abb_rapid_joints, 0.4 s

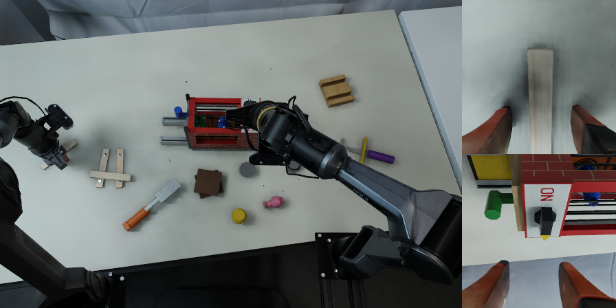R joints 41 85 -63 -29 50 -114, 319 -127 211, 57 -3 -82, 16 99 7, 34. L joints 24 122 -74 -1 49 70, 363 401 13, -1 -1 -100, -80 -60 1, 44. Camera 6 -2 869, 32 -7 -94, -14 -99 2
T_ROB_R: MoveAbsJ [41.4,85.2,-63.4,-29.2,50.3,-114.1], vmax, fine, tool0;
T_ROB_R: g_MoveTo 34.3;
T_ROB_L: MoveAbsJ [23.8,121.7,-74.3,-1.2,49.3,70.5], vmax, fine, tool0;
T_ROB_L: g_MoveTo 44.2;

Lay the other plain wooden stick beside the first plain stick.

T_ROB_L: MoveAbsJ [22.6,116.7,-74.9,-0.9,55.2,72.3], vmax, fine, tool0;
T_ROB_L: g_MoveTo 44.3;
